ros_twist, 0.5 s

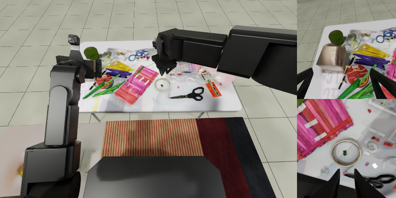R 625 -48 92, 1 -1 -100, 41 -91 1, 24. L 612 275 163, 84 11 -54, 3 -99 -16, 99. Base. Camera 220 24 549, 50 0 -86, -1 -100 0

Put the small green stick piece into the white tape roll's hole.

right_twist: {linear: {x: -0.005, y: 0.000, z: 0.003}, angular: {x: 0.02, y: 0.01, z: 0.01}}
right_gripper: {position: 0.025}
left_twist: {linear: {x: 0.000, y: 0.000, z: 0.000}, angular: {x: 0.00, y: 0.00, z: 0.00}}
left_gripper: {position: 0.099}
cmd_vel: {linear: {x: 0.000, y: 0.000}, angular: {z: 0.000}}
